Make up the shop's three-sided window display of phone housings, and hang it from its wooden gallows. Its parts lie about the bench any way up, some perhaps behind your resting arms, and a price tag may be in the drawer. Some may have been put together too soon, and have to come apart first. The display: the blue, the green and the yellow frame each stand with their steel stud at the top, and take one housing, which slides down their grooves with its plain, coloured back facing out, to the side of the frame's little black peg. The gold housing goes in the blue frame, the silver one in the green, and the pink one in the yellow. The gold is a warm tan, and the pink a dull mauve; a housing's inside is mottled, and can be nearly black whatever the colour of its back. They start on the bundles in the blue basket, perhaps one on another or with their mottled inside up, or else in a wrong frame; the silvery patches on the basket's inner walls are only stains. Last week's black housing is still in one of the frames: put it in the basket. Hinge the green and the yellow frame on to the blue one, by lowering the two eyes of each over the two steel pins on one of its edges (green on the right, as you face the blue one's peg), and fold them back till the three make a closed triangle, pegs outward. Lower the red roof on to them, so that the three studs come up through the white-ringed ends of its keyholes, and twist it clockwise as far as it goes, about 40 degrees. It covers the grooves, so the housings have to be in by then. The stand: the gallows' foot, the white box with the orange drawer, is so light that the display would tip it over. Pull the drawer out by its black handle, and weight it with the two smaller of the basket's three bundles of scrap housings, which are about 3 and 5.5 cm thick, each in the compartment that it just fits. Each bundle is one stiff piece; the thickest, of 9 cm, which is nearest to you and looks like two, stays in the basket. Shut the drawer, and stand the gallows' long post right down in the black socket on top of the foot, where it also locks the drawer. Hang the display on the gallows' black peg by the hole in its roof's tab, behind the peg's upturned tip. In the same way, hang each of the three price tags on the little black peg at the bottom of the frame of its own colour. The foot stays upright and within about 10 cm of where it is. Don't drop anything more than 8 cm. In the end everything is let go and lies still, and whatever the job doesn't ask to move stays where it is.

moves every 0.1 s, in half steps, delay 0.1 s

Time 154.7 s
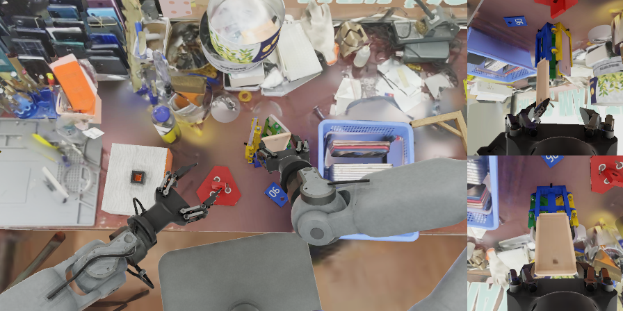C576 R525745320488574566401498483068e615643281 L489734298567537565431497573076e372676198

hold
hold
R500518502
R500534502500504500490
R500552498
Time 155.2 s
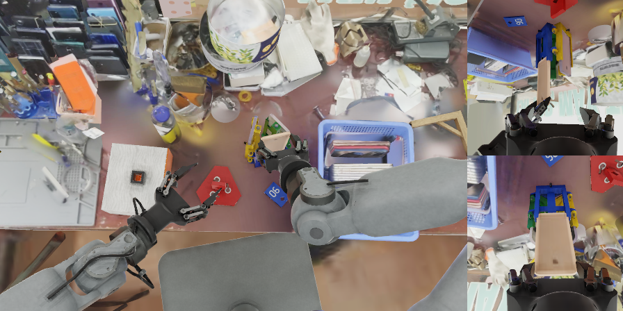C576 R524747321488573567401498484068e614644282 L489734298567537565431497573076e372676198

R499558496
R502562496
R502556496
R502540496
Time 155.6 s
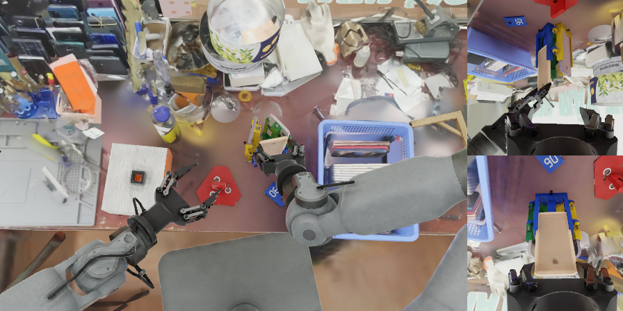C576 R524757321488573567401498485068e609650286 L489734298567537565431497573076e372676198

R501532496e501536504
R500528498e506538501
R504528497
R504522499
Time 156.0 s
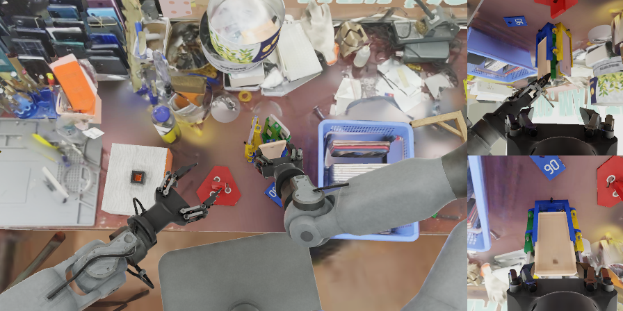C576 R524763321488573567401498485068e609656288 L489734298567537565431497573076e372676198

R502516498
R500510498e508522497
R500510498e511526493
R502512498
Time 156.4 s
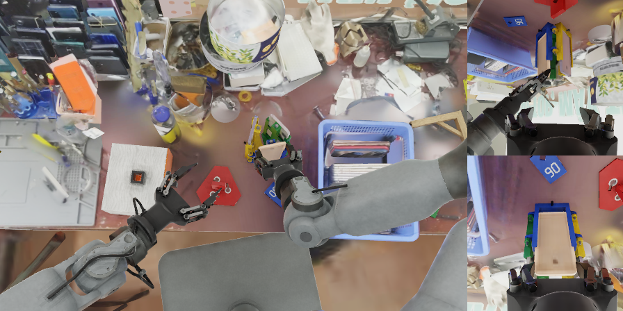C576 R524766321488573567401498484068e609659288 L489734298567537565431497573076e372676198

R504512499
R502512498
R502510498
R500506498e507516495
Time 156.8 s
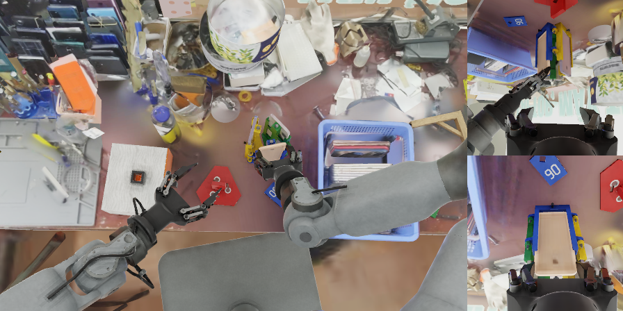C576 R524768321489573567401498485068e609661288 L489734298567537565431497573076e372676198

Re509514495
R502502500500502500514
R502502500500500500510
R502500500500500500507
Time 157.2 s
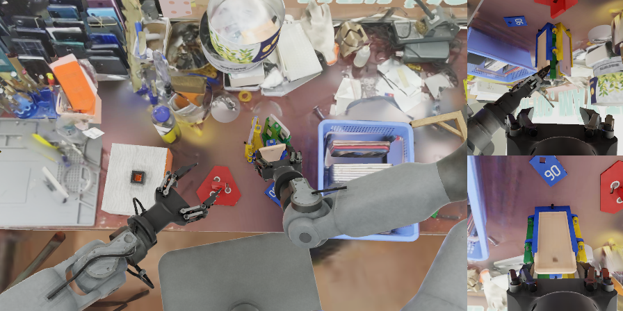C576 R524768321489573567401498485073e610663287 L489734298567537565431497573076e372676198

hold
hold
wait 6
R500500500500500500460
R500500500500500500460
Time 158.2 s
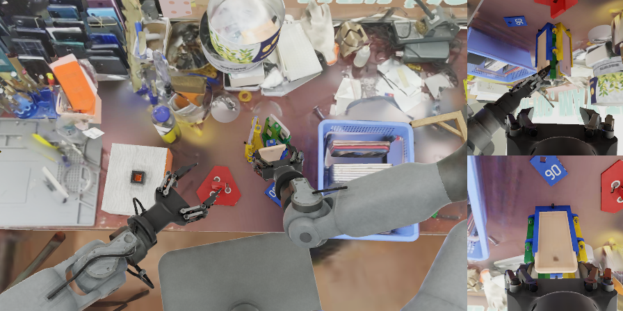C576 R525768321489573567401498485072e610663287 L489734298567537565431497573076e372676198

R500500500500500500460
R500500500500500500460
R500500500500500500460
hold
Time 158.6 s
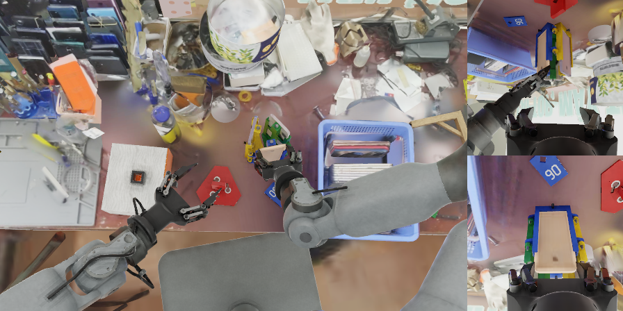C576 R525768321489573567401498485067e611663287 L489734298567537565431497573076e372676198

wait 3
R502500502500492500490
R501500506500484500490
R507500509500484500490
R509500511500484500490
R509500511500484500490
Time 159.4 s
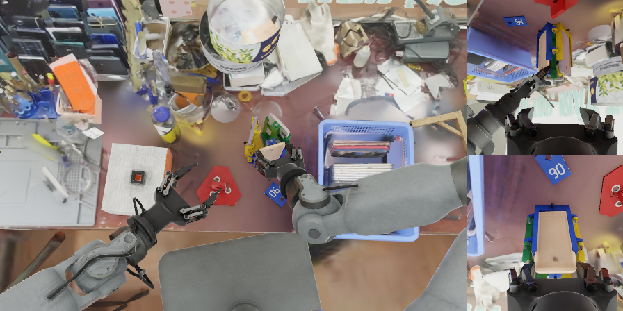C576 R524768322481573565403498474067e615661284 L489734298567537565431497573076e372676198

R508500513500484500490
R508500515500484500490
R510500515500484498490
R510500515500484498490
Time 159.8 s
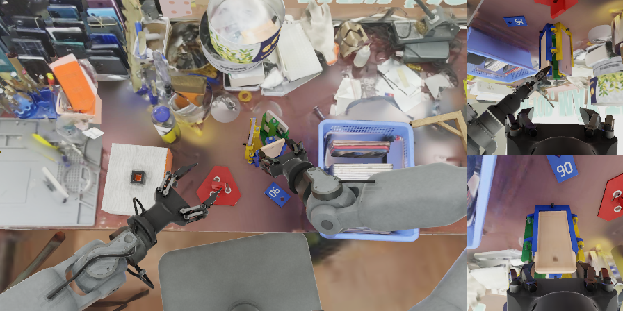C576 R524768323473574562408498461068e621658279 L489734298567537565431497573076e372676198

R510500517502484500490
R510500513502492500490
R509502507
R503500504
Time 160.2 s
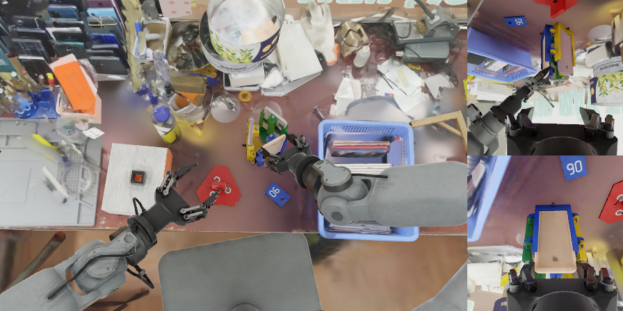C576 R525768325467573559412498453068e624656275 L489734298567537565431497573076e372676198

R504500502
R504500502
R503500504
R503500504
R504500502
R504500502
R502500502
R502500502
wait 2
R501500506
R501500510
R498500514
R498502514500502500490
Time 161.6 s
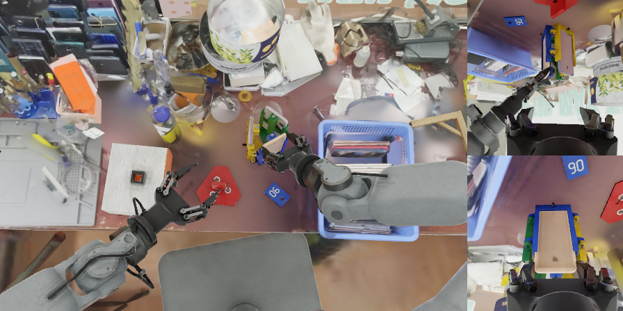C576 R526768326468573560411498454068e624656276 L489734298567537565431497573076e372676198

R498502514
R496502512
R497500508
hold
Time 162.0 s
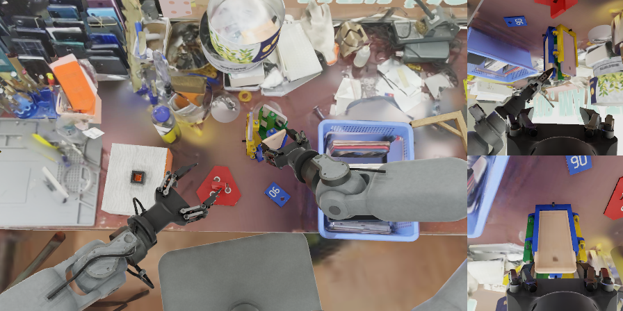C576 R525768328468573560411499455068e623656276 L489734298567537565431497573076e372676198

hold
hold
R498502500500502500514
R498502500500502500511
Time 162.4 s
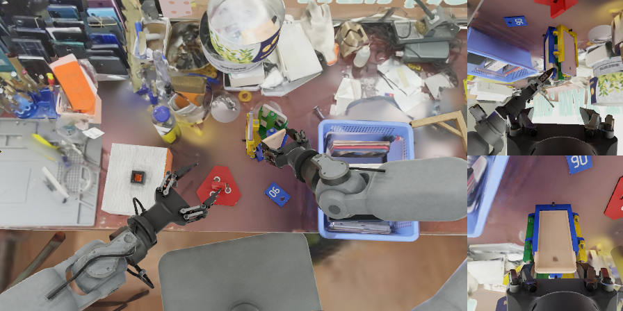C576 R525768328468573560411499455068e623656277 L489734298567537565431497573076e372676198

R498502498500500500509
hold
hold
hold
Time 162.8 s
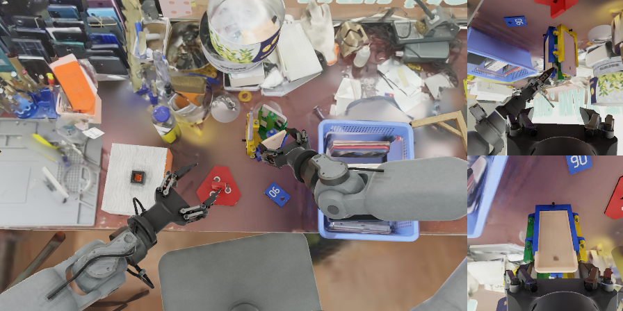C576 R525769328469574560411499455077e623656277 L489734298567537565431497573076e372676198

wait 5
L500500500477488477514
L500500500454474454514
L502498500448470449509
L504498499448470449500
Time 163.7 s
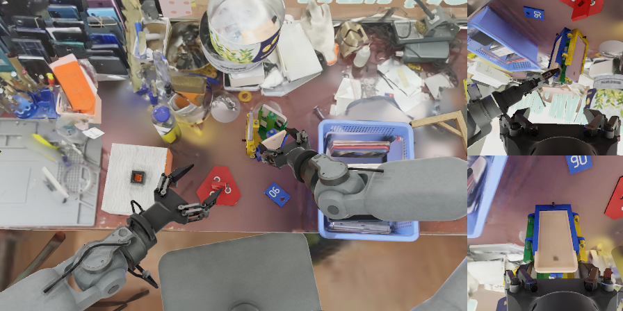C576 R525769328469573560411499455077e623656277 L488735298566537565425528560088e372676198

L504496499448472449500
L504496497448472449500
L504494499448470449500
L504496499448470449500e503514490
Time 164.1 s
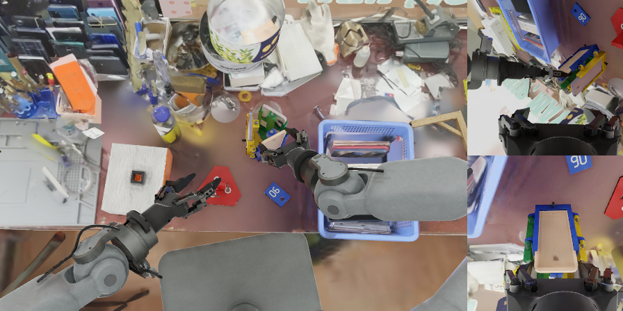C576 R525769328469573560411499455077e623656277 L488735299566538565436574522089e372677198

L504496499448472447500e503516490
L504496499448470447500
L502496502448470449500
L504496501448472449500
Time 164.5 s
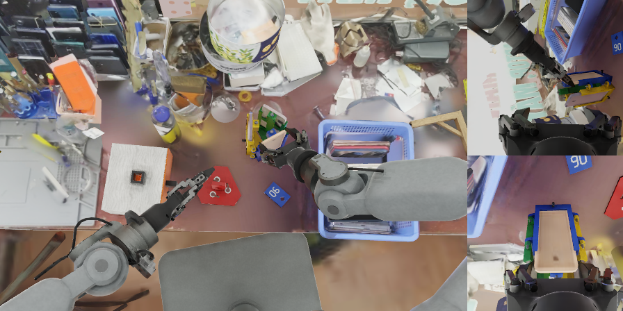C576 R525769328469573560411499455077e623656277 L488736298566538565470592476089e373679196

R508476483 L502496500452472451500
R514452468 L502498500456472454500
R512454473 L502500500470482470500
R504478466499488496460 L502500500466482467500
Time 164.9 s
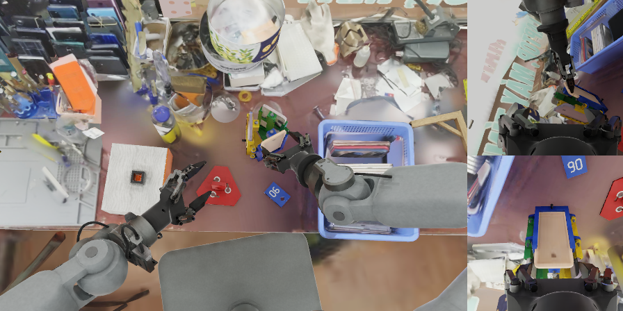C576 R527764324469574560411499455077e626654273 L488736298566538565509582443089e373680196

R499498447493472491460 L502498500452474453500
R493506445493472491465 L505518523461488473500e508532517
R492506457497478492484 L510538546477508493500e514550544
R487510460495480493494 L505540553482508498500
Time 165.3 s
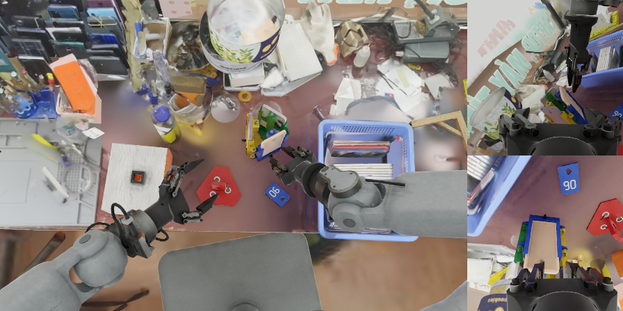C576 R526763315464578552419502441035e630651269 L490739299569541560531558425089e374683198

R481512463495478493500 L503542555482508500500
R474514464495476491500 L509542558480512499500
R474514468495478493500 L505538555484510500500
R469514474497478494500 L503538557484508502500
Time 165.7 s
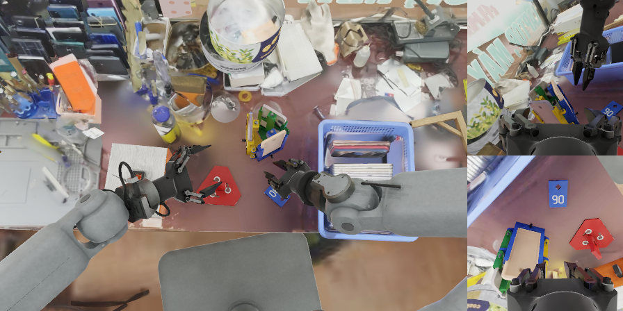C576 R522766306460582542430503429032e627649271 L492748308573549547524546415089e378691211

R469518476497476492500 L507544555480512499500
R467518474495476491500 L505540553482510500500
R464516481495478491500 L501544555482508502500
R458518484495476491500 L509546556480510499500e547534571
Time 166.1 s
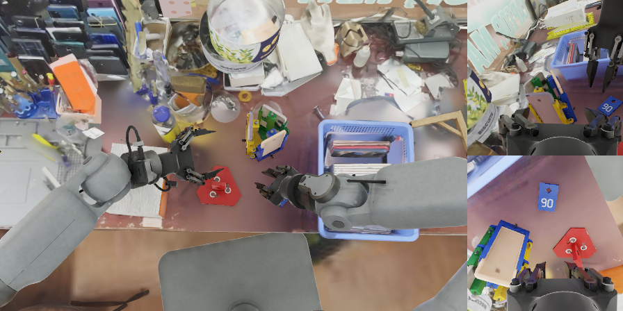C576 R516770301459585533443504418032e620647278 L494756318577554534517533407089e384697224

R459516489497478494500 L505542553482508500500e548532563
R459516491497478492500 L503542555482508500500
R455518490495476491500 L505546557480510499500
R456516494497476494500 L505540555482510500500
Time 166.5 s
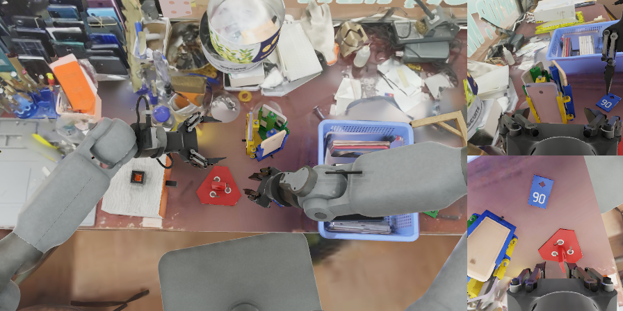C576 R508773298459588523457504410032e610646285 L497765327580558518509519402089e394702238

R460514501497478492500 L502544551482508502500
R461514505497480492500 L502542549482508502500
R461508509499482496500 L502536545484506500500
R471508506499486496500 L499530538488504500500
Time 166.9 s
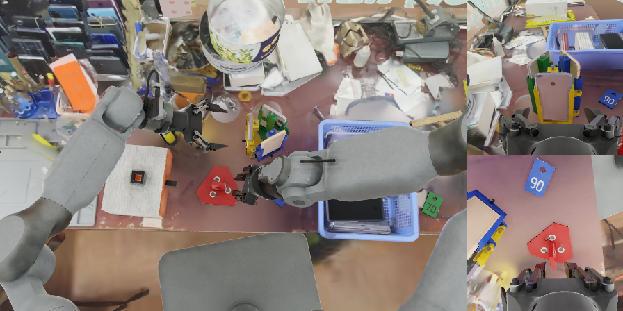C576 R501776298460591515471503404032e599644291 L499773335581559504500506400089e407704252

R475508509497488494500 L495518522494502501500
R477506509497488496500 L497504510
R478504511500488498500
R485504508501492496500
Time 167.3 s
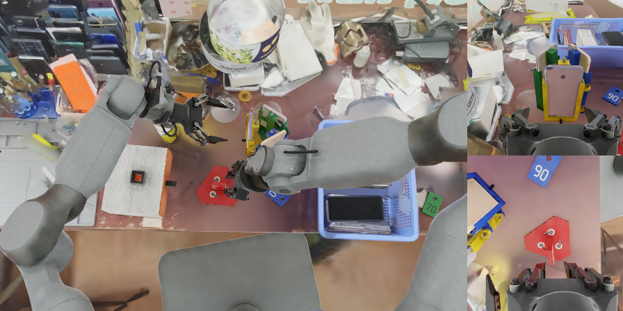C576 R496777299462592509480501402032e591644294 L498776339581559501499502400089e413704258

R487504506499494496500
R487502506498494498500
R489502507500494498500
R489502505500494498500
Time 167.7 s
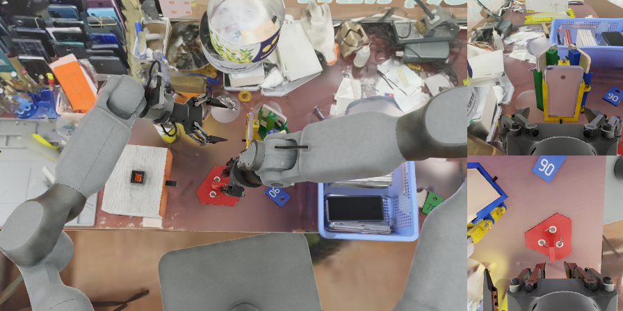C576 R494778301464593507484501401032e587643295 L498776339581559501499502400089e413704258

R489502505498494498500
R493502505
R496500503e486490502
Re490492501
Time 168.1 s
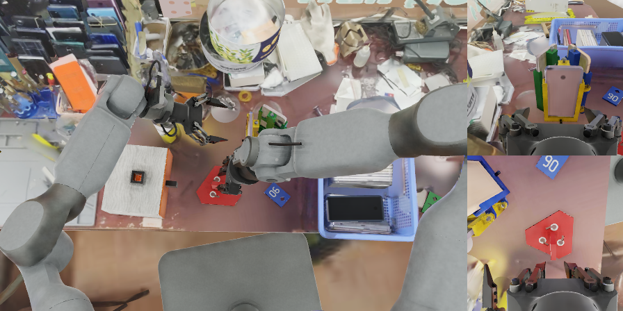C576 R492778301464593505487500401032e585643296 L498776339581559501499502400089e413704258

hold
hold
hold
R499518504
R499536504
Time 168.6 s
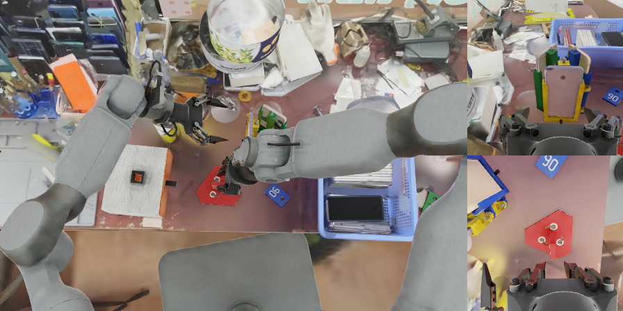C576 R492779301464593505488501401032e583643296 L498776339581559500499502400089e413704258

R502542502
R502536500
R500528502
R500518500
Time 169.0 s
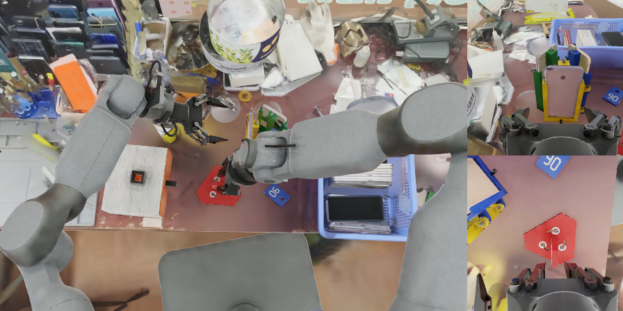C576 R492785302464593505488500401032e581647297 L498776339581559500499502400089e413704258

R500514500
R500514502
R502514502
R502514502
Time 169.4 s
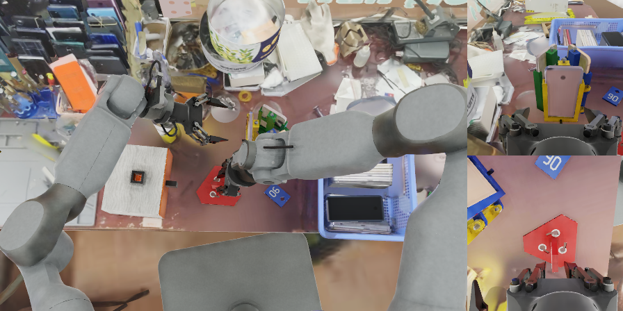C576 R491788302464593505488500401032e580649298 L498776339581559500499502400089e413704258

R502514500
R500514500
R500512500
R500508502
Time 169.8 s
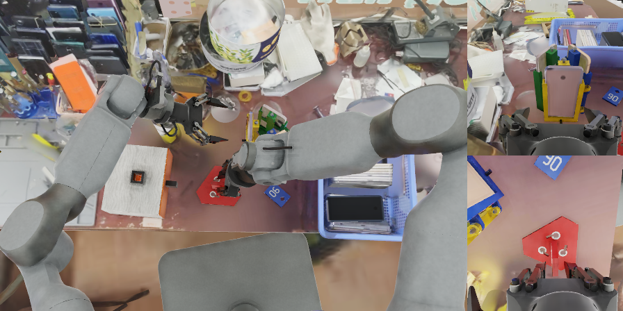C576 R491790302464593505488500401032e580650298 L498776339581559500499502400089e413704258

R502504500
R502502500500500500468
R502502500500500500468
R500502500500500500480
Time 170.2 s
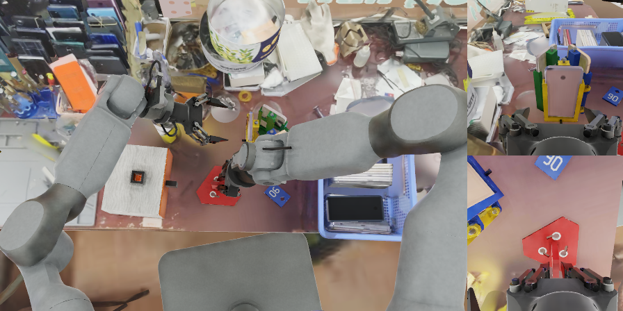C576 R491791302464593505488500401015e579651298 L498776339581559500499502400089e413704258

R500500500500500500491
R500500500500500500491
R500502500500500500491
R500502500
R500500500
hold
R500502500
R500478500
R500454500
R498432504
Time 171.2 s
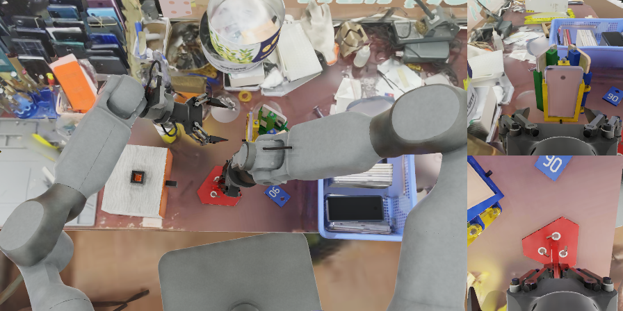C576 R492789302465594505488500401010e580649298 L498776339581559500499502400089e413704258

R497422506
R497430506
R500432502
R504428499
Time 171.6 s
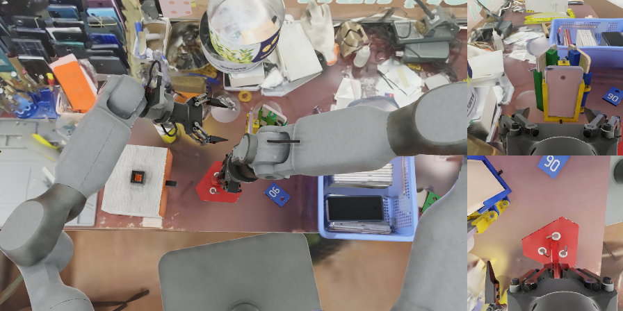C576 R492775302465594505488500401010e584640295 L498776339581559500499502400089e413704258

R502432500e511440475
R510434497502510502491e518440470
R526434489502518500491
R530436486502520500491
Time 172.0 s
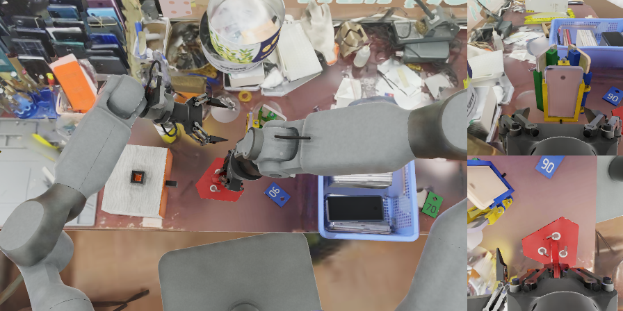C576 R494762301465593506483500401010e588630290 L498776339581559500499502400089e413704258

R533436496502520500491
R536434503502520502491e538444453
R537434507502522502491e535440446
R546442520502522500491
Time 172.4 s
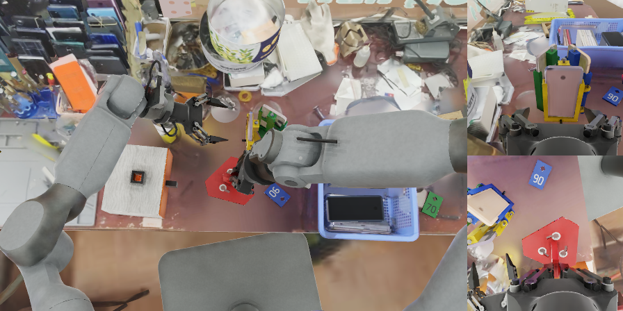C576 R501750299466593511468500405010e597621282 L498776339581559500499502400089e413704258

R547446530502520500490
R546448536502522500491e531458448
R543450540502522500491e519454448
R547452544504522501491
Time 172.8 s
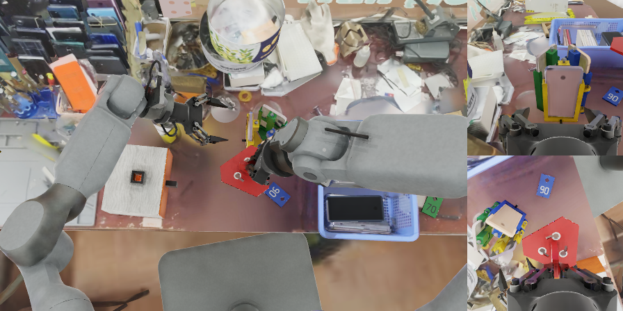C576 R510740304468593516454500411010e604613272 L498776339581559500499502400089e413704258

R546456546502522500491
R543462554502522500491e507468461
R543468560502522502491e492464467
R547472560502522500491
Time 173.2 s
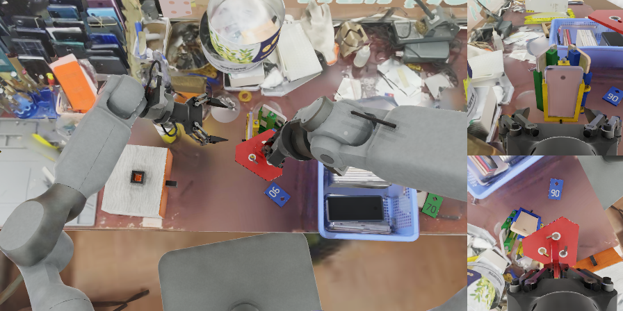C576 R519733312471593521441500419010e607608265 L498776339581559500499502400089e413704258

R533486569502524498491
R519498575502524498491e462484513
R512506566502520500491e454482516
R502530551502520498491
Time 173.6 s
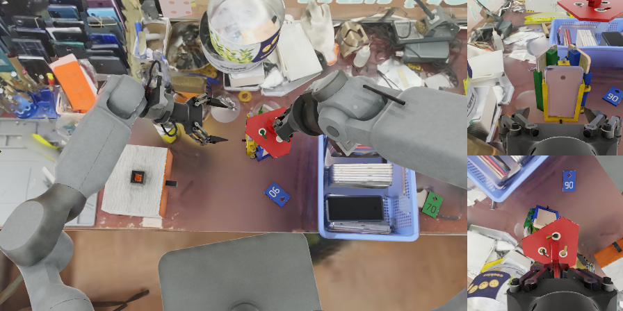C576 R524730325474593526429500430010e602604264 L498776339581559500499502400089e413704258

R491552541500524498491
R486556528498520498491
R488548517498508498491
R493542509
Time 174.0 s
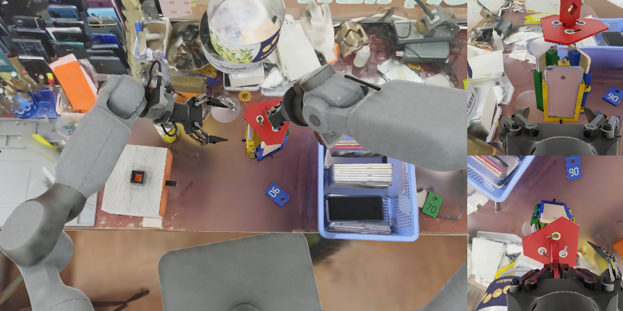C576 R522739333479593530419501441010e594605271 L498776339581559500499502400089e413704258

R498536504 L511512495
R500526502 L519522490
R500520500 L522526487
R500512502 L514518488
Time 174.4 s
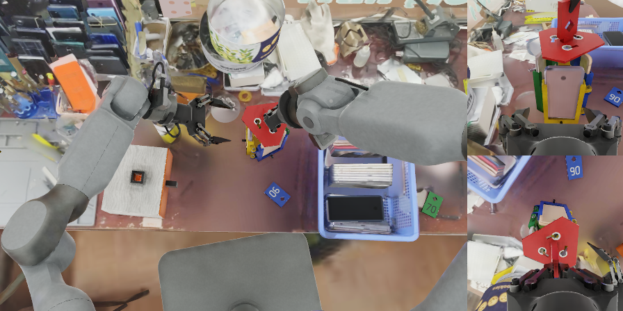C576 R522745334479593530419501441010e591608275 L501778338581559501499503400089e414705258

R500506500 L511512491
L511514491
L513516490
L511512491500502500500
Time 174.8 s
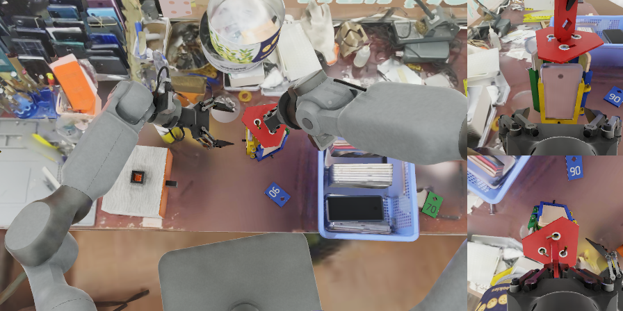C576 R522746334479593530419501441010e591609276 L503780337581559501499502400089e415706257

L509510493
L507512495
L507514493
L507512493
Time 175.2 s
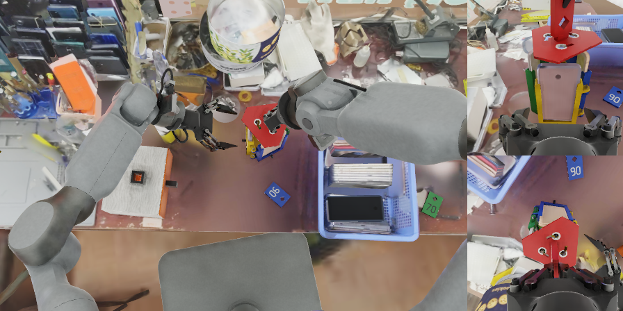C576 R522746334479593530419501441010e591609276 L504782336581559500498503400089e416707257

L505508495
L502504496
L502504496
L501504496
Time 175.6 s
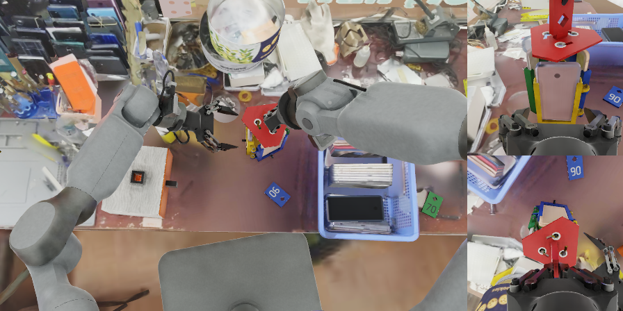C576 R522746334479593530419501441010e591609276 L505783336581559500498503400089e417707257

L501504496
L501504496
L500504498
L500504498
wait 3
L512512498
L522518499
L527518497
L518514498
L512510500
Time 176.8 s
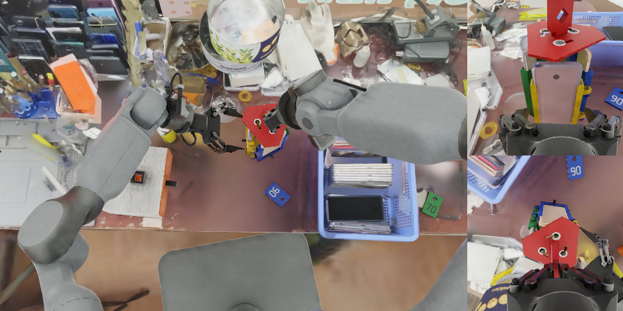C576 R522746334479593530419501441010e591609276 L509786335581559500498503400089e419709258

L510508501
L510508501
L508508499
L508508499
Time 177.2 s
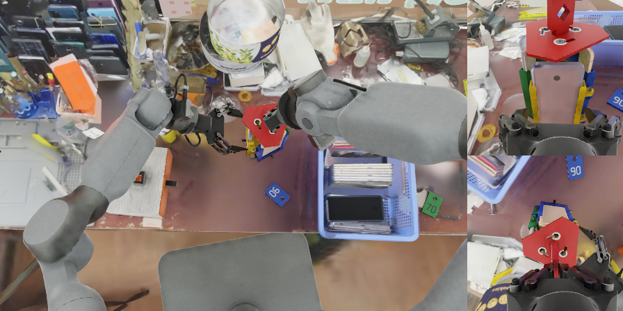C576 R522746334479593530419501441010e591609276 L512787335581559500498503400089e421709259

L510508501
L508506501
L502504500
hold
